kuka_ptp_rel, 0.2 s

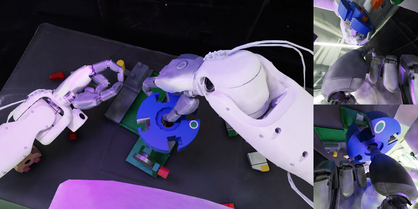R joints 84 -31 13 94 -108 41 8, 423 48 236, -17 19 -97, -75 -66 0, 51, tips -50 -64 202, -48 -126 203, -21 -75 99, -2 -79 92, 15 -87 82. L joints 19 -52 57 95 -67 -5 27, 456 152 245, 17 -99 -4, 98 16 10, 0, tips -37 93 188, -38 99 190, -20 75 102, 0 77 96, 19 83 84. Camera 187 3 796, 38 9 -92, 24 -97 0

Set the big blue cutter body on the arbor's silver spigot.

R: PTP_REL {A1 0.06, A2 0.82, A3 -0.11, A4 -0.73, A5 -0.07, A6 -0.03, A7 -0.09}
R: GRIP(5.8)
L: PTP_REL {A1 -1.12, A2 1.14, A3 2.07, A4 0.00, A5 -1.35, A6 1.18, A7 -0.48}
